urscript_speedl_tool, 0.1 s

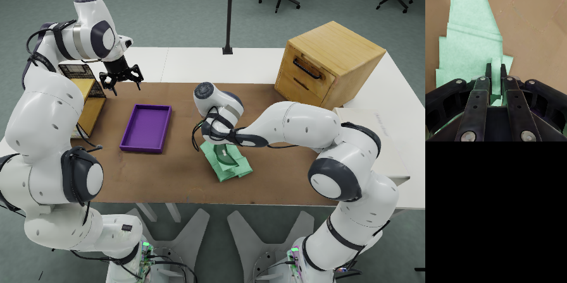R 8 859 669, 13 94 30, 76 -29 59, 12. L -345 641 680, 3 100 -3, 95 -2 31, 89. Camera 1008, -1 83 56, 100 1 0

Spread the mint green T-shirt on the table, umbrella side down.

speedl(in_tool([0.094, 0.147, -0.151, -0.57, 0.37, -0.15]), a=5) # right
rq_move(255) # right
speedl(in_tool([0.000, 0.000, 0.000, 0.00, 0.00, 0.00]), a=5) # left
rq_move(0) # left
